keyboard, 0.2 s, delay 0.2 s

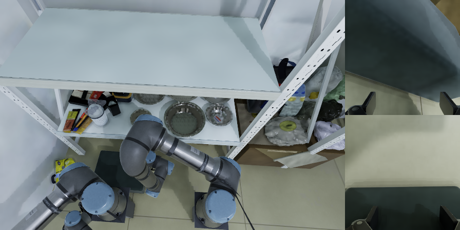R -162 1359 347, -14 99 -4, -8 -6 -100, 84. L -413 1371 176, 50 52 70, 76 -65 -6, 86. Camera 1029, 1 85 52, 100 -2 0

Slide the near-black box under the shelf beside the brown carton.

R> a6 f1 w1 L> x1
